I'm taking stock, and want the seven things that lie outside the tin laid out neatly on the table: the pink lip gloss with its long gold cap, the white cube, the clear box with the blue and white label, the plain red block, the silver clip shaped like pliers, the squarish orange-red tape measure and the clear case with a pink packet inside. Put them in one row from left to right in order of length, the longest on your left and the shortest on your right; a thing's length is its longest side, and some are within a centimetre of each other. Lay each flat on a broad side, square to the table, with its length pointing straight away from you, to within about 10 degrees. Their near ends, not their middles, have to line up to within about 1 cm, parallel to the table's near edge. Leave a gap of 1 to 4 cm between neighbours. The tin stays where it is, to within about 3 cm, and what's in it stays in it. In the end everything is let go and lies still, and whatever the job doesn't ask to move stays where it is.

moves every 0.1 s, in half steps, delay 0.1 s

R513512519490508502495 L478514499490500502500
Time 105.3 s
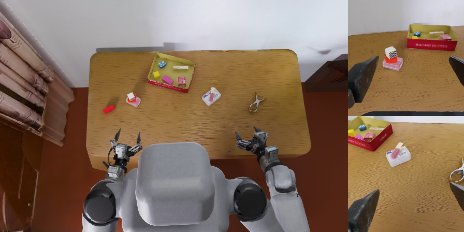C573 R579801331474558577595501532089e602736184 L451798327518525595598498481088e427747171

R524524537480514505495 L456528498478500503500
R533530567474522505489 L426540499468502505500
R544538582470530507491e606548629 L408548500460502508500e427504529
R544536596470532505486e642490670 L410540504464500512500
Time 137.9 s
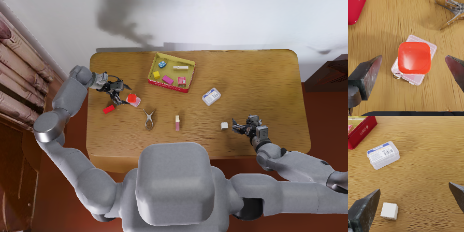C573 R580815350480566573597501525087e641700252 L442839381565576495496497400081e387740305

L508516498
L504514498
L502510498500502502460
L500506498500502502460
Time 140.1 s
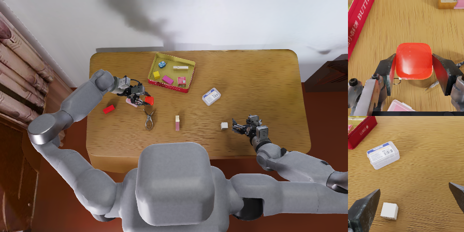C573 R580815350480566573597501525087e641700252 L472833373564577497498497400045e384738303

L634500454
L630500452500500498490
L630500452
L630500452500500498490
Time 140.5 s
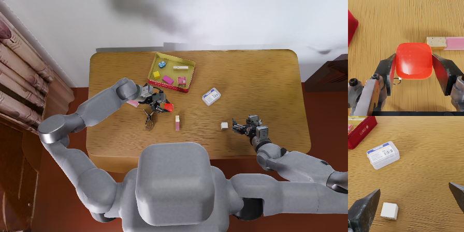C573 R580815350480566573597501525087e641700252 L498834364564577497500497400045e390746305

L628500452e553552516
L628500452500498498490e559554515
L628500454
L626502454
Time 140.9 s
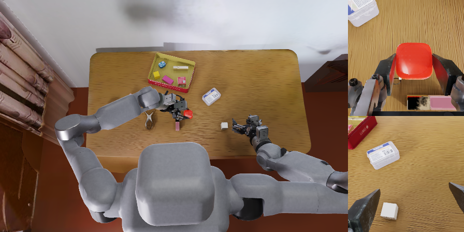C573 R580815350480566573597501525087e641700252 L523836355564577499502497400045e401755309

L624506457500498498490
L603518465
L583532470
L546544488
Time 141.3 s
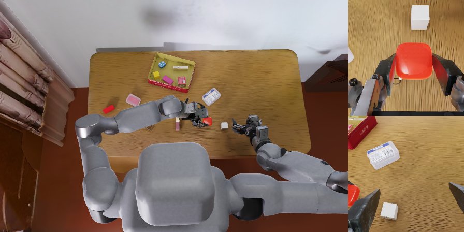C573 R580815350480566573597501525087e641700252 L547838347566576499502497400046e415763312

L522548491
L502542502e512498507
L500532500e508492510
L496524504
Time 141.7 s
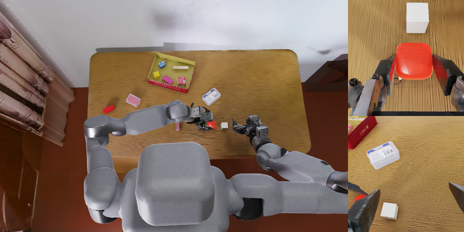C573 R580815350480566573597501525087e641700252 L552846345565576499503496400046e422766313

L496518504
L498508502
L500504500
L498504498
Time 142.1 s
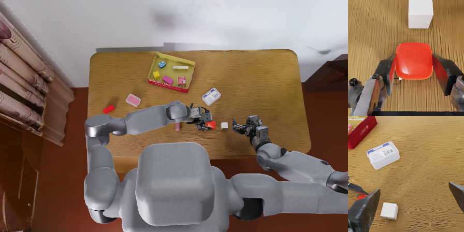C573 R580815350480566573597501525087e641700252 L552848346565576499503497400046e422766313

L498504498
L498504498
L498504498
L498504498
L498504498
L498502500500498502515
L498500500500498502515
L498500498498500500512
L502496500
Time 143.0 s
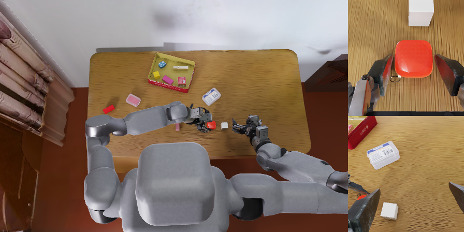C573 R580815350480566573597501525087e641700252 L552849346565576500503497400057e422766313

L500496502
L500496504
L500496502
L500496502
L500496504
L500496504
L500496502
L502496502
L502496502
L500496502
L500496502
L502494502
L500496504
L500496504
L502496502
L502496502
L500496502
L500496502
L502494502
L500496504
L500496504
L502496502
L502496502
L500474504
L500452504502498500500
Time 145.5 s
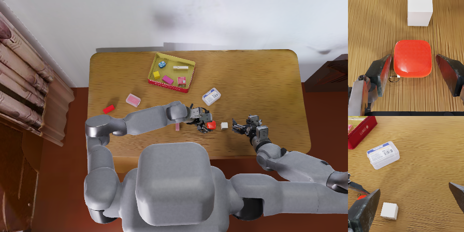C573 R580815350480566573597501525087e641700252 L551849345564576499503496400059e422766313

L495432534504480498505
L491428558504464496505
L481442575506458492517e475504485
L480456583506456490514e481506485
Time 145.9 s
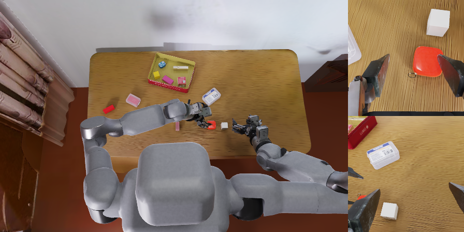C573 R580815350480566573597501525087e641700252 L549838354564576513521498402065e418766311

L474470589506456490522
L478474589505456486515
L481484573505464486509
L485488563503470486500e498502498
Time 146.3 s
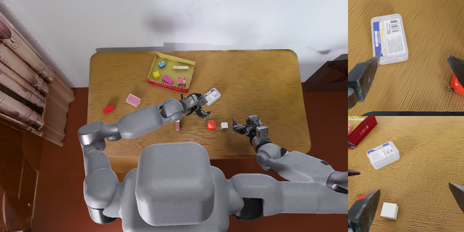C573 R580815350480566573597501525087e641700252 L544833372562570536550500413087e417770307

L496498548501478488500e502492510
L500510538504484494500
L503508518502490496500
L504502504
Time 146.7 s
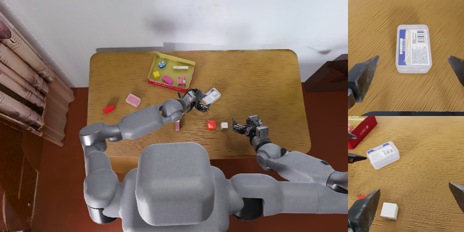C573 R580815350480566573597501525087e641700252 L543833380561565546562498422088e417772306

L500494506
L500492506
L500492506
L500492506
L500494506
L500494506
L500494504
L500494504
L500496504
L500496504
L500496504
L500496504
L500496504
L500496502
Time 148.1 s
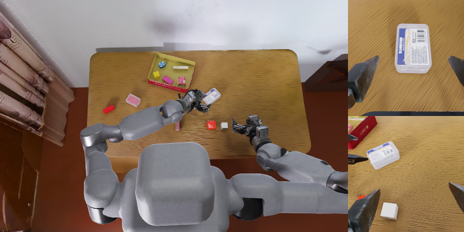C573 R580815350480566573597501525087e641700252 L543834380561564547563497422088e418772305

hold
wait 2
L517518511
L531538521500504500500
L533550521
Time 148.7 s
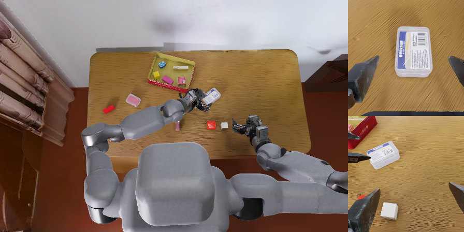C573 R580815350480566573597501525087e641700252 L546835382562564547563497422088e420773306

L521552523
L517544517e533494517
L513536513e525492517
L509528512
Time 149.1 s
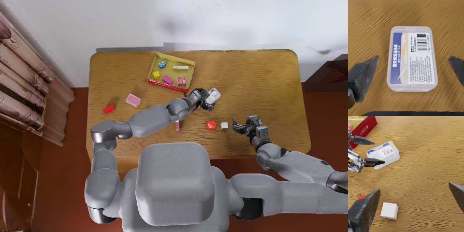C573 R580815350480566573597501525087e641700252 L551843386562564546562497422088e428773309

L508522508
L506518504
L504514504
L504510500500500500460
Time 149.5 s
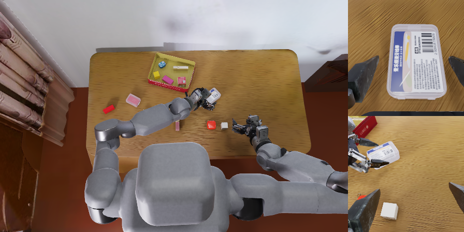C573 R580815350480566573597501525087e641700252 L553847388562564546562497422088e431773310

L502506498500500500460
L502504496500502500463
L502504496500502502481
L500504496500500502481
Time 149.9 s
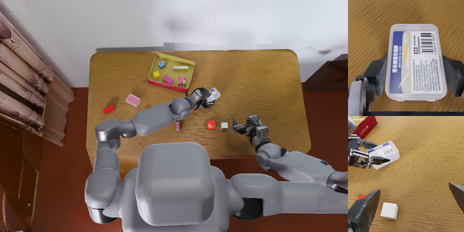C573 R580815350480566573597501525087e641700252 L553847388562564546562497422061e432773310

L500504496500500502481
L500504498
L500504496
L502504496
L502504496
L502504496
L500504496
L500504496
L500502496
L500502496
L500504498
L500504498
L500504498
L500504498
L500502496
L500502496
L500502498
L498502498
L498502498
L500502496
L500502496
hold
L500502498
L500502498
L498502498
hold
L498480496
L496458496498498500490
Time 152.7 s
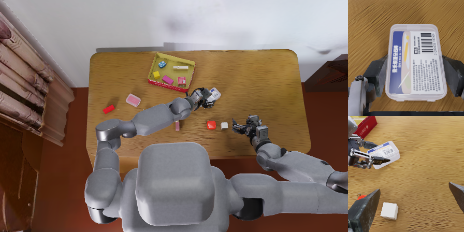C573 R580815350480566573597501525087e641700252 L553847388561564546562497422061e431773310

L465440482496482502490
L435432469494470504490
L417454440492466500490
L407472430494462500490e435524441
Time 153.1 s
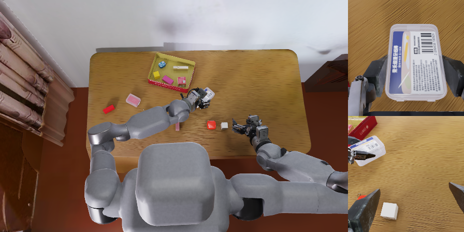C573 R580815350480566573597501525087e641700252 L541838384550569553574498433061e424774305

L399488424494458500490e439520439
L401486428498460500490
L399488426500458500490
L395488429502456498490
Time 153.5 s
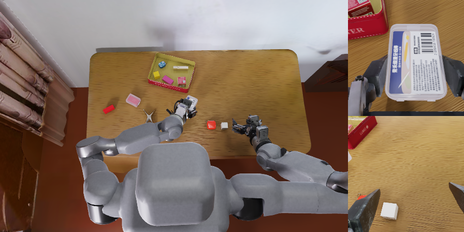C573 R580815350480566573597501525087e641700252 L518837371530571564591499459061e412780292

L397492428506458496490
L393496431508458496490
L409512438508464496490
L426524449508470496490
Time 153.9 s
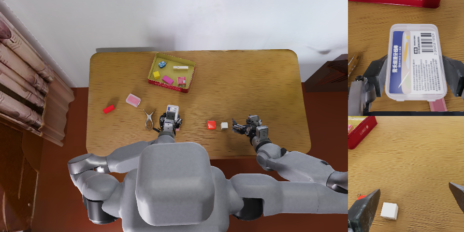C573 R580815350480566573597501525087e641700252 L496836358509567574599499489061e405784275

L453538468504480498490e497516434
L475544479502490500490e510518446
L488540493502494498490
L494532498
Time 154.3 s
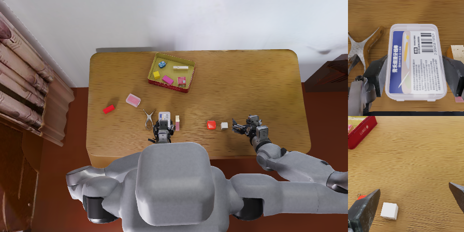C573 R580815350480566573597501525087e641700252 L487843352501564577600497501061e403786263

L498522502
L500516502e513510481
L500508500e511510483
L496504500
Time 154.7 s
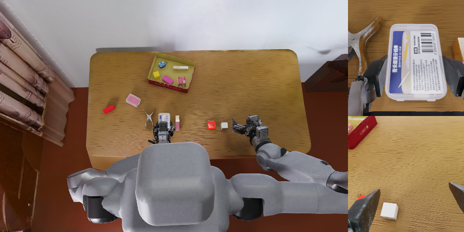C573 R580815350480566573597501525087e641700252 L487847352501564577600497501061e404787261

L496500502
hold
L496500502500498500514
L496498502500498500514
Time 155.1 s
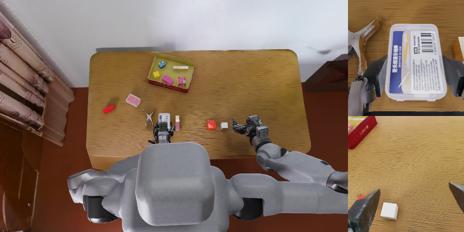C573 R580815350480566573597501525087e641700252 L487847352501564577600497501062e405788260

L498498502500498500512
hold
hold
hold
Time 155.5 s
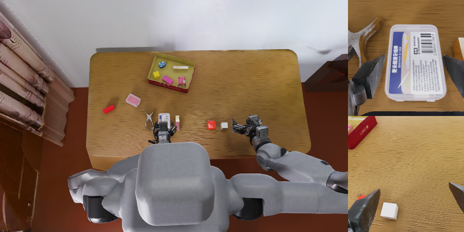C573 R580815350480566573597501525087e641700252 L487847352500564577600497502074e405788260

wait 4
L498474500
L498450500500498500500
L466430505502490500500
L432426509502482500500e488498458
L398446510504478502506e479494439
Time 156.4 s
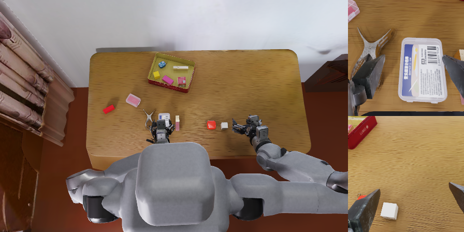C573 R580815350480566573597501525087e641700252 L479836353494564577600499509074e402786258

L384474505506474502506
L372490508506474504508
L374490508508476502505e469478443
L372492508510476502507e477482437
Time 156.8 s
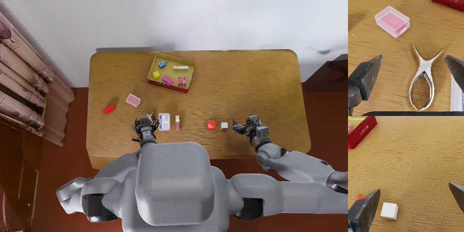C573 R580815350480566573597501525087e641700252 L458832355481561577597499524081e397784249

L374496504508474502505
L374494508510476504505
L376494509510476506500e484480461
L396502509508482504500e496490460
